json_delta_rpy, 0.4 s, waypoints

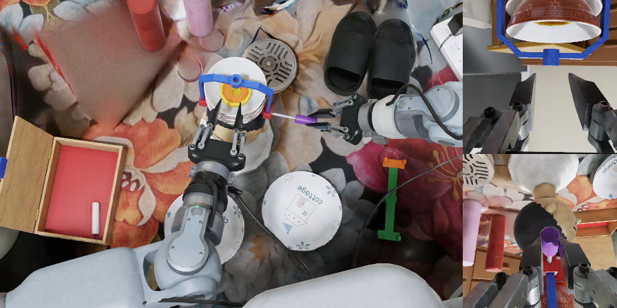R 390 -162 277, 31 63 -71, -90 43 -1, 16. L 407 -3 444, 84 -41 -35, 43 90 -3, 31. Camera 118 64 1436, 21 -5 -98, -24 -97 0

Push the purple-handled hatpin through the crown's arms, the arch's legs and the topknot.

{"right": {"position": {"x": 5.4, "y": 12.2, "z": -0.5}, "rotation": {"roll": 0.0, "pitch": 0.1, "yaw": 0.0}, "grip": 0.00}, "left": {"position": {"x": 0.2, "y": 0.0, "z": 0.2}, "rotation": {"roll": -0.1, "pitch": -0.1, "yaw": 0.0}, "grip": 0.32}}
